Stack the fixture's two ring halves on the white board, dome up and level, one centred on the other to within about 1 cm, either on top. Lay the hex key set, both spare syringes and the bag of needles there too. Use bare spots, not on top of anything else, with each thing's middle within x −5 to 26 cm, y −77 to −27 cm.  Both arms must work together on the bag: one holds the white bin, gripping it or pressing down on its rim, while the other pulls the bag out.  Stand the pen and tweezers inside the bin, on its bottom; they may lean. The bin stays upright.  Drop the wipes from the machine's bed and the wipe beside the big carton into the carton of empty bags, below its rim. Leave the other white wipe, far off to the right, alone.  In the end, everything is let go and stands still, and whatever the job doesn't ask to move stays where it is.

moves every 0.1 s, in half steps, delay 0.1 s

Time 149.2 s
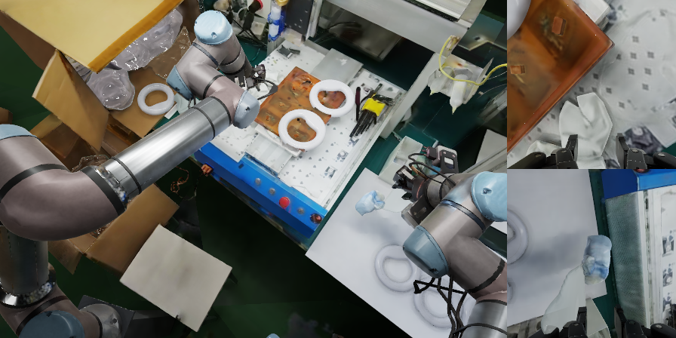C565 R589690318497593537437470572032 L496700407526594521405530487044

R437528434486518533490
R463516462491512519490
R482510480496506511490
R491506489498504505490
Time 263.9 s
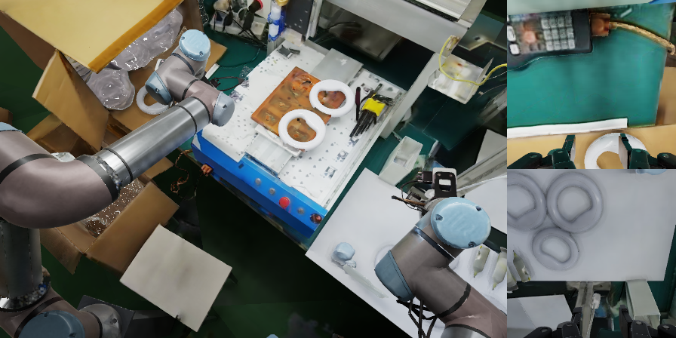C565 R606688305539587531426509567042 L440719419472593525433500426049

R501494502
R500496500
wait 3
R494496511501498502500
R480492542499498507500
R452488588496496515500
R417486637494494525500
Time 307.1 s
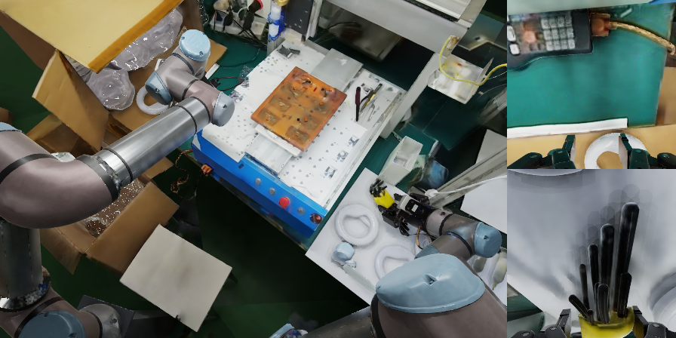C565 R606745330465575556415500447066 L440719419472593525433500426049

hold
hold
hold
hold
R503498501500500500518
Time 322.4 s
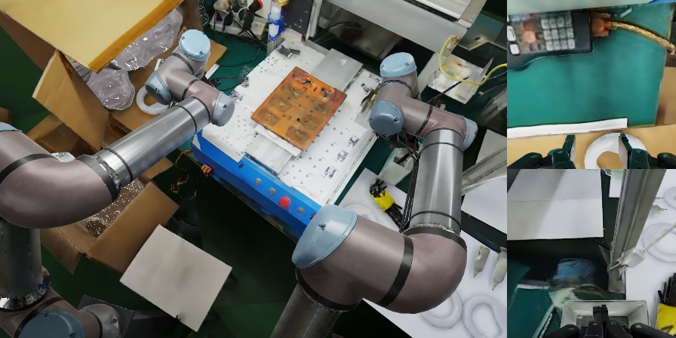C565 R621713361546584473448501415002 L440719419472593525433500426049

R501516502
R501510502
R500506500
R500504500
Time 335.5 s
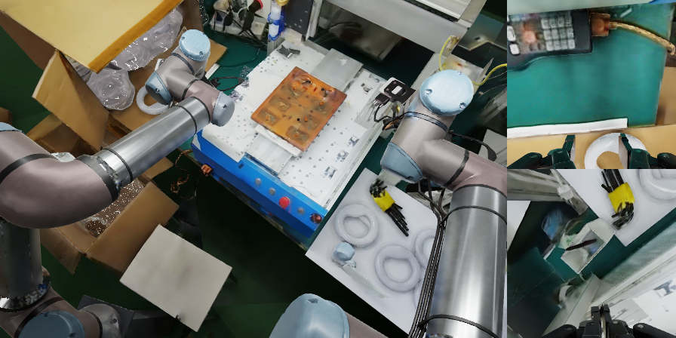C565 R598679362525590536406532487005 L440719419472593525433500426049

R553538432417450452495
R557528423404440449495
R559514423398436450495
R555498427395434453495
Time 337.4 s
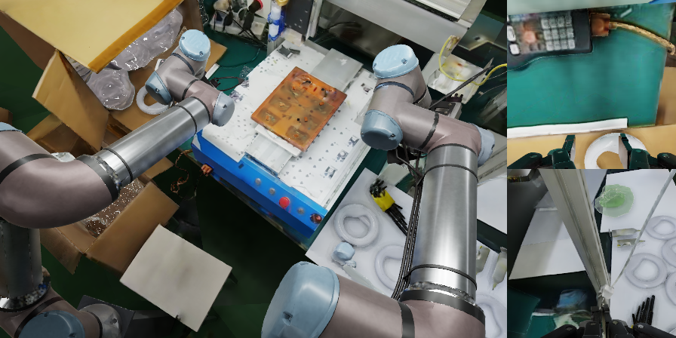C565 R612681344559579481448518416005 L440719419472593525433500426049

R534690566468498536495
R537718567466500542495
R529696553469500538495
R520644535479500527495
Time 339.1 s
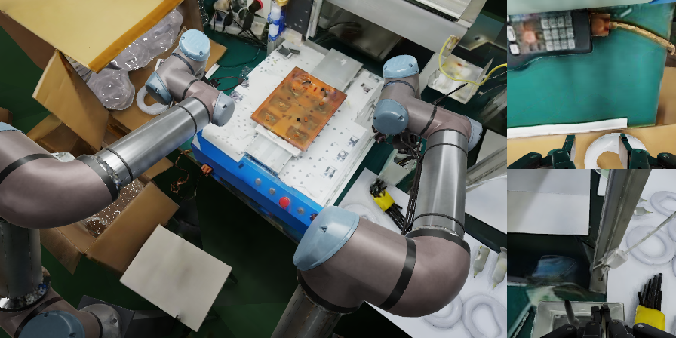C565 R618714355540585466448491415005 L440719419472593525433500426049

R498500501500500500518
R498498501500500500518
R498496501500500500518
R497496499500500500518
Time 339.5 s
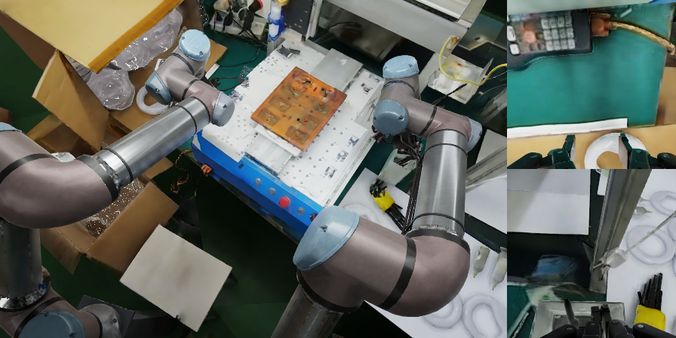C565 R618714355540585466448491415010 L440719419472593525433500426049

R481456493500500500509
R464418488
R449380484
R438352480
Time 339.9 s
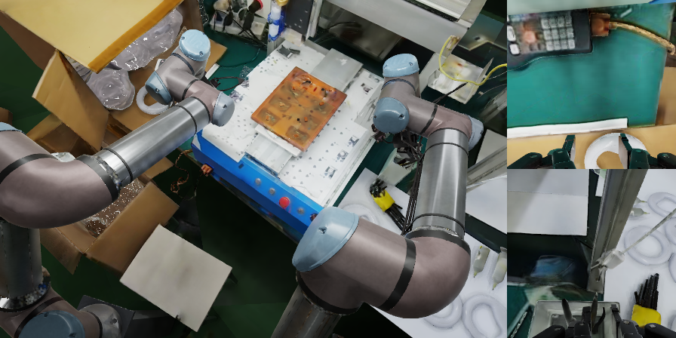C565 R616711354540585466448490415023 L440719419472593525433500426049

R433340478
R430334477
R445372481
R461410487
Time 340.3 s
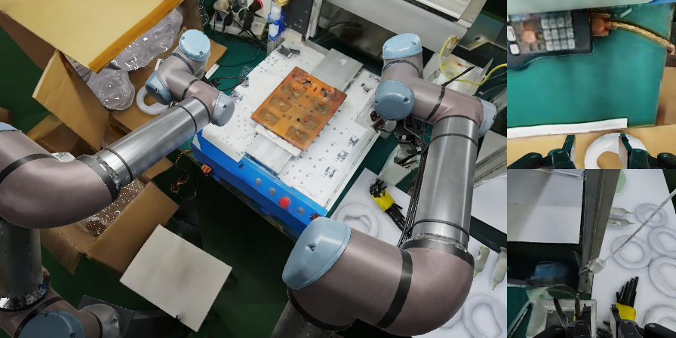C565 R609693352540585466448490415023 L440719419472593525433500426049

R476446491
R487470495
R492482497
R496488500
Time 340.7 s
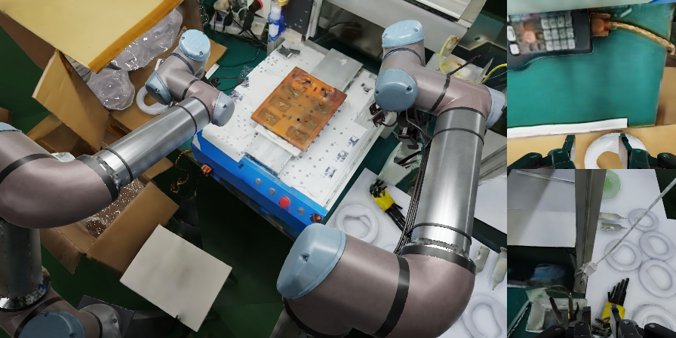C565 R605685350540585466448490415023 L440719419472593525433500426049

R497490499
R498492501
R500494500
hold
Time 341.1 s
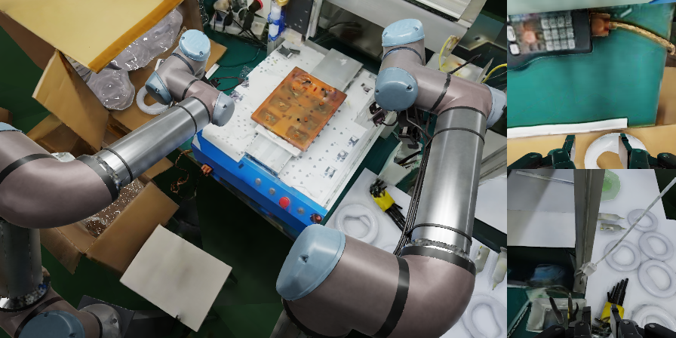C565 R605685350540585466448491415023 L440719419472593525433500426049

hold
hold
hold
hold
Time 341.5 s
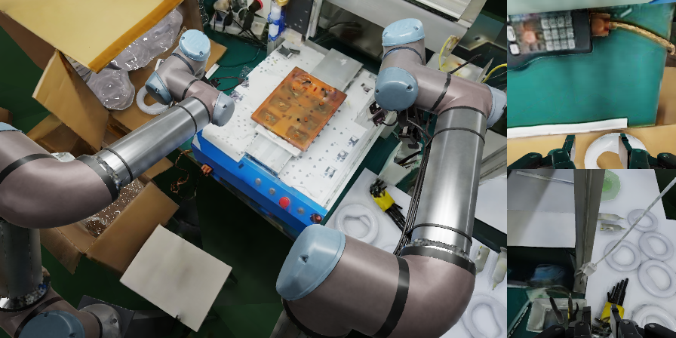C565 R605684350540585466448491415023 L440719419472593525433500426049

hold
hold
hold
hold
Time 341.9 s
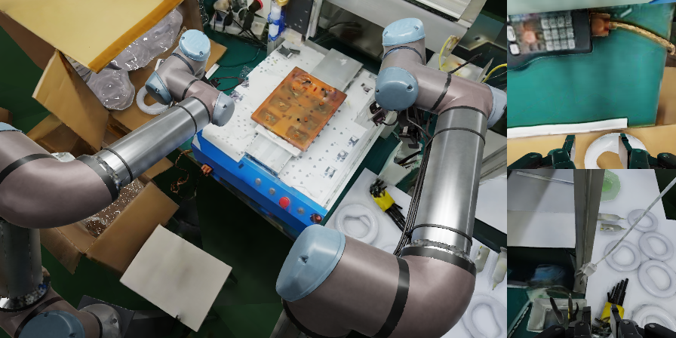C565 R605684350540585466448491415023 L440719419472593525433500426049

hold
hold
hold
hold
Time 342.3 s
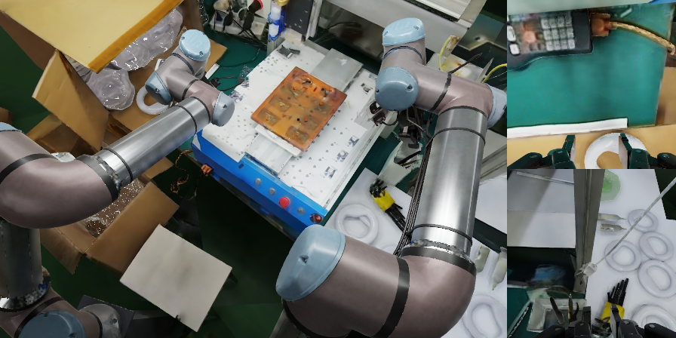C565 R605684350540585466448491415023 L440719419472593525433500426049

done
